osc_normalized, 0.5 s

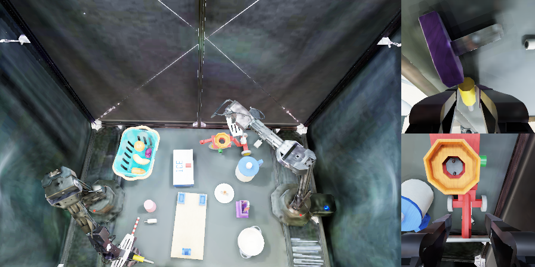R 309 -169 204, 2 -17 -99, 99 12 0, 44. L -248 266 16, -14 -38 -92, 94 -33 -1, 17. Camera -229 5 1247, 44 -1 -90, 2 -100 2

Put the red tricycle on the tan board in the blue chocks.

[0.000, 0.000, 0.000, 0.000, 0.000, 0.000, -0.40, 0.009, -0.017, 0.082, 0.000, 0.001, 0.015, 1.00]
